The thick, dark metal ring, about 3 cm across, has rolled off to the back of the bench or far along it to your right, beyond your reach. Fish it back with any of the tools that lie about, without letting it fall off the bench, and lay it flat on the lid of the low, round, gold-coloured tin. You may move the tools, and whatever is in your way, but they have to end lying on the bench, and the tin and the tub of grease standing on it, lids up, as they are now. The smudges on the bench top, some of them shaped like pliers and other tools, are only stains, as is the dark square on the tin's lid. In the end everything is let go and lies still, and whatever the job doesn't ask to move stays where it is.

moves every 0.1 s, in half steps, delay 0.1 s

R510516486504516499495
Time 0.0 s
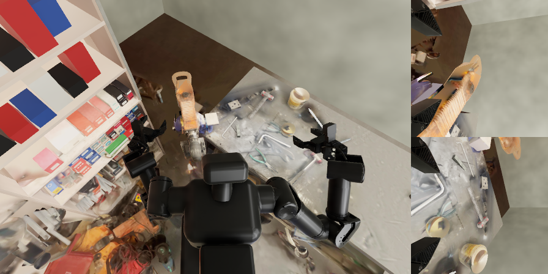C563 R619748384468558575592501538103e626745267 L431750410528528592596499471103e441777293

R520534472506532498495
R519542463507536500490
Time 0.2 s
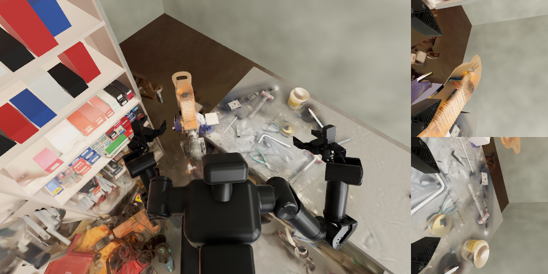C563 R621751382475557579595500531102e622748265 L431750410528528592596499471103e441777293

R519538463509536499492
R521540462508538497490
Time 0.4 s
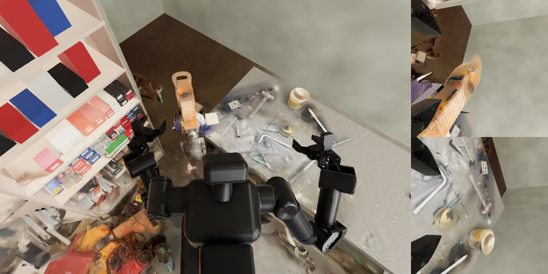C563 R624755379486554583598498517096e613755260 L431750410528528592596499471103e441777293

R518540462508538497493e406526437
R513542462507536500490e403512432
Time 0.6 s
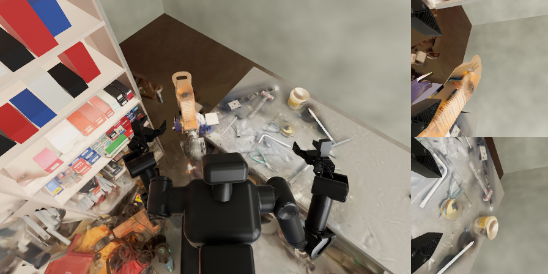C563 R627758375500551586600496502091e603759255 L431750410528528592596499471103e441777293

R517550457506536501493
R517548460507536500490
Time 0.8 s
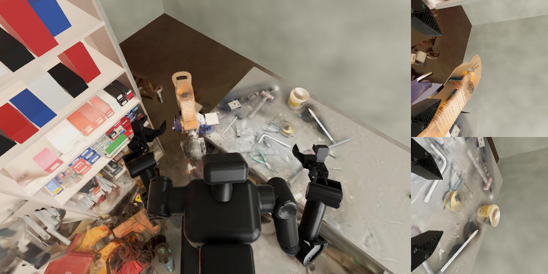C563 R629762371512549587599496488085e593761249 L431750410528528592596499471103e441777293

R512548461506536501493
R511548462506536501490e457434413
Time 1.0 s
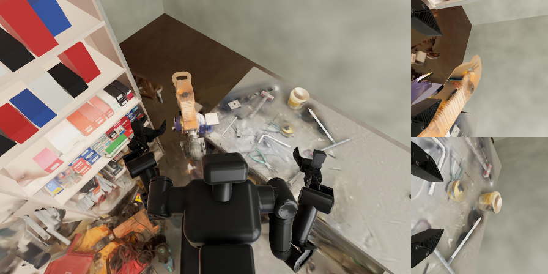C563 R632766367525546585597495474080e583760243 L431750410528528592596499471103e441777293

R512550461506534501493e490412408
R516566451501534502490
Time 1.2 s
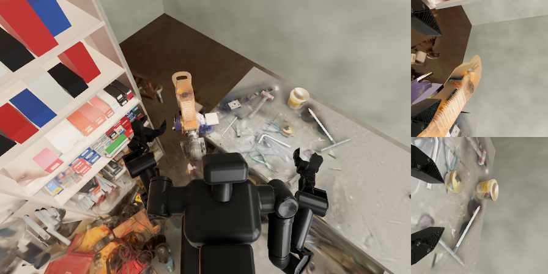C563 R635768364537541583592496461075e578754235 L431750410528528592596499471103e441777293

R512562456501534502493
R509554463504532502490e496468476
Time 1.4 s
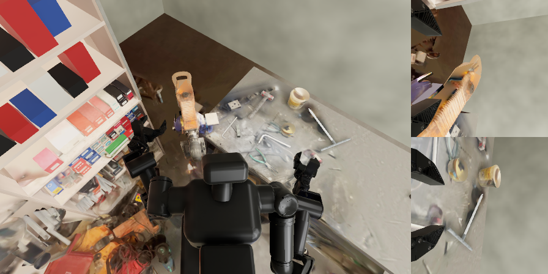C563 R637774360548539578586496449070e577748229 L431750410528528592596499471103e441777293

R506546470504526502493e503480486
R503540476501520502495
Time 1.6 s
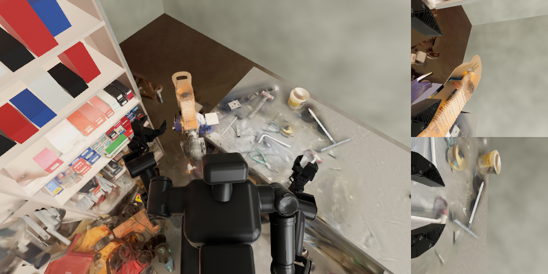C563 R639778356557538573579498439064e576746228 L431750410528528592596499471103e441777293

R499524488501510502500
R502516492503510501494e519492497
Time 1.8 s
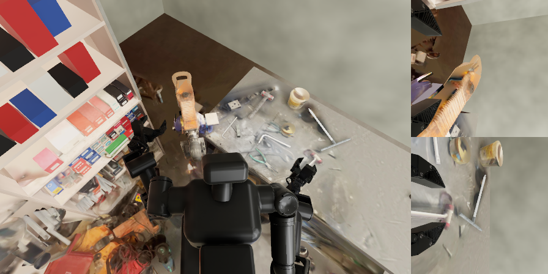C563 R639781354561538569575498434062e576745227 L431750410528528592596499471103e441777293

R508514487502512499494e528488496
R499522488498508501500
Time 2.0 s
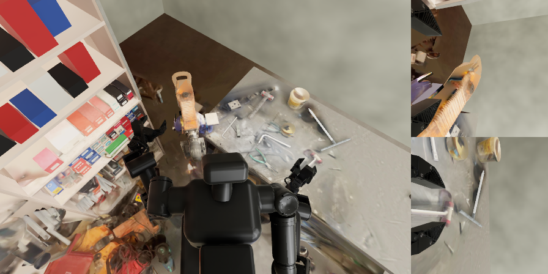C563 R641782353565536567572499431059e577745227 L431750410528528592596499471103e441777293

R502516489501508502500
R504512492503508501500e529492500
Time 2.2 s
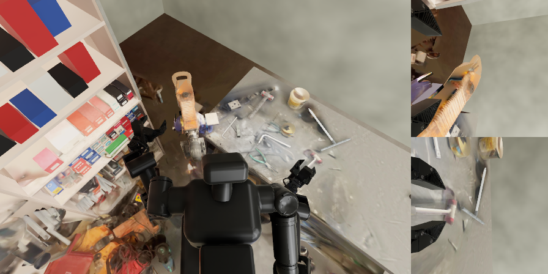C563 R641784352567536565570499429056e578744227 L431750410528528592596499471103e441777293

R504512492502508499500e543486500
R499514496499504498500
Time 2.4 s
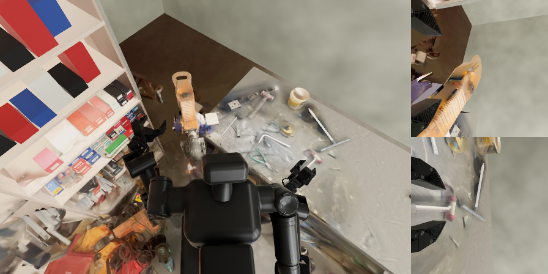C563 R642784351569535563567500426056e580744227 L431750410528528592596499471103e441777293

R500514493498506501500
R501508494500506500500e533490502
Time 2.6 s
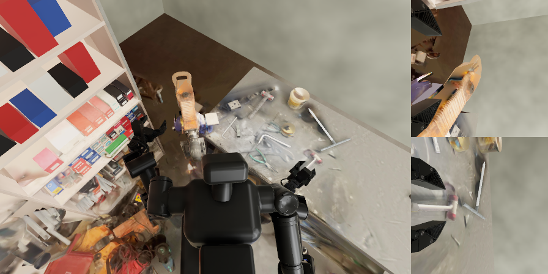C563 R642785350570535562566500425056e583743227 L431750410528528592596499471103e441777293

R501504497e534488501
R496506501
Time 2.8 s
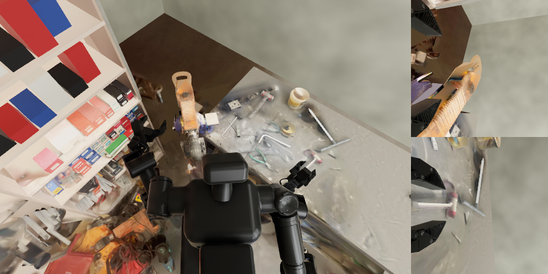C563 R642785350572535560564500423056e585743227 L431750410528528592596499471103e441777293

R499504498
hold
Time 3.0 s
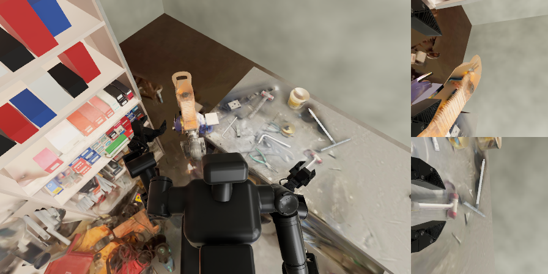C563 R642786350572535560565500424056e586742227 L431750410528528592596499471103e441777293

hold
R500532500
R498562501
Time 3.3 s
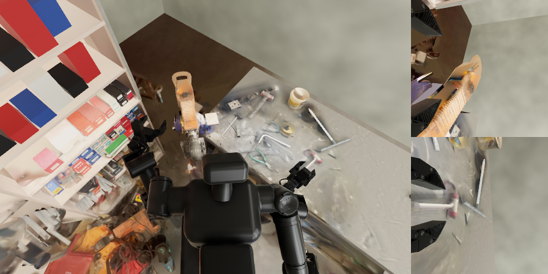C563 R642787350572535561565500424056e586743228 L431750410528528592596499471103e441777293

R498558501e529508515
R498544501e540500514
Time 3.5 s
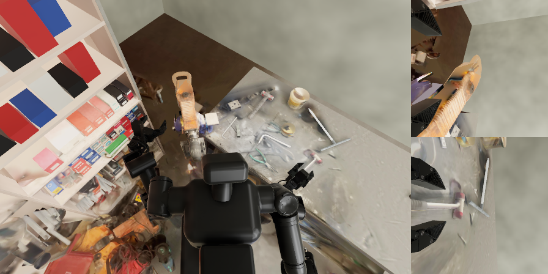C563 R642793350572535560564500423056e587744229 L431750410528528592596499471103e441777293

R498542504
R498530501498498501460
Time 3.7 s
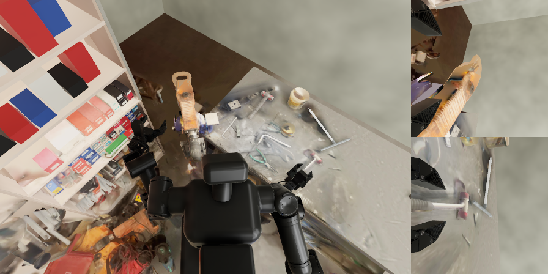C563 R642797350572535560564500424056e590744230 L431750410528528592596499471103e441777293

R499508503501498502460e512500504
R499498503500500500460e511496502
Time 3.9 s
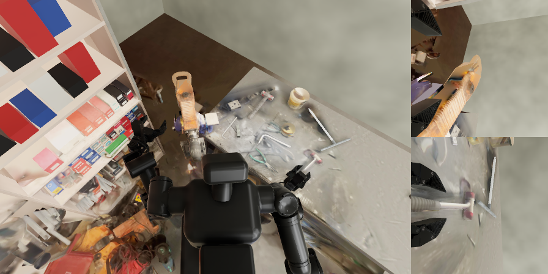C563 R642800350571535561565500424037e591745231 L431750410528528592596499471103e441777293

R499502498500500500473
R496502501500500500481
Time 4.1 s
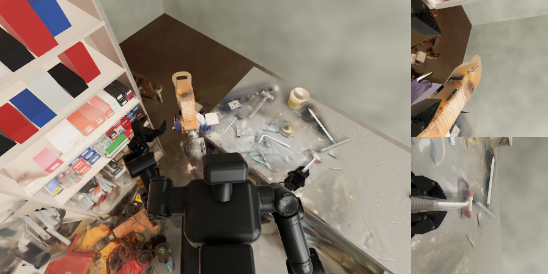C563 R642799350571535561565500424020e592745231 L431750410528528592596499471103e441777293

R497502499500500500481
R498502501498500501481
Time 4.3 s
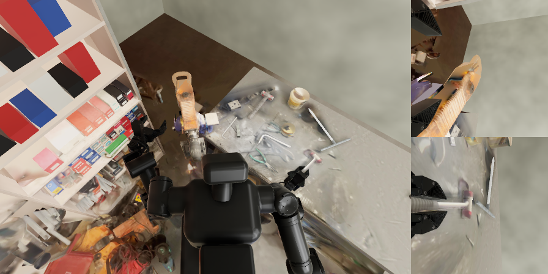C563 R642799350571535561565500424020e592745231 L431750410528528592596499471103e441777293

R498480501
R498458501
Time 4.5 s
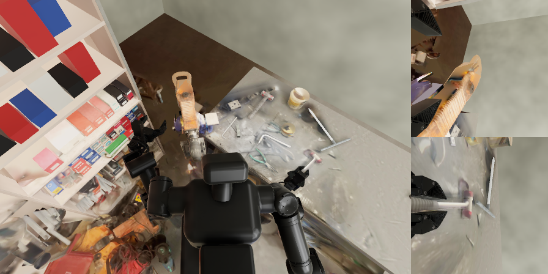C563 R642799350571536560565500424020e592744231 L431750410528528592596499471103e441777293

R503440501
R506426506505500497490e541460492
